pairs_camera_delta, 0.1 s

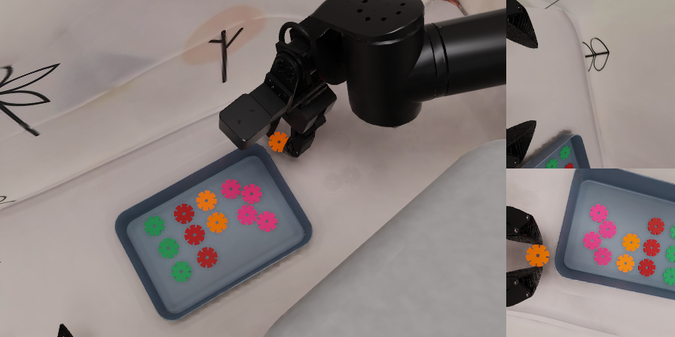R 39 -43 865, -14 37 92, -68 -71 19, 30. L -299 209 755, -13 -63 76, 99 -15 4, 92. Camera 880, 0 -25 -97

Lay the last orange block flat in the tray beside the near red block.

R: position x=-6 y=+1 z=-29 rotation rx=+0.3 ry=-0.4 rz=+0.0 grip=-10
